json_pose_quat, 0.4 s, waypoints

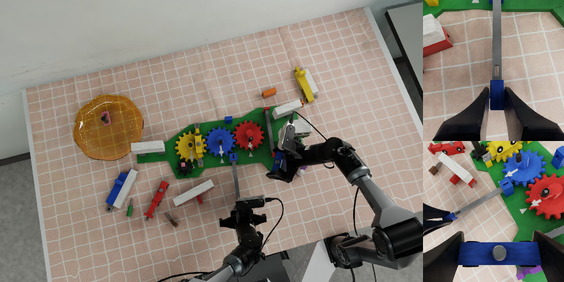R 310 -149 140, 15 59 -79, 80 -55 -25, 83. L 207 -13 47, 50 -9 -86, -17 -98 0, 17. Camera 167 97 1180, 25 -7 -97, -27 -96 0
{"right": {"position": [0.310, -0.149, 0.140], "rotation": [0.246, -0.855, -0.408, -0.205], "gripper": 0.083}, "left": {"position": [0.207, -0.013, 0.047], "rotation": [0.025, 0.961, -0.084, 0.262], "gripper": 0.017}}

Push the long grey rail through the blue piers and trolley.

{"right": {"position": [0.408, -0.091, 0.155], "rotation": [0.250, -0.770, -0.530, -0.253], "gripper": 0.041}, "left": {"gripper": 0.000}}
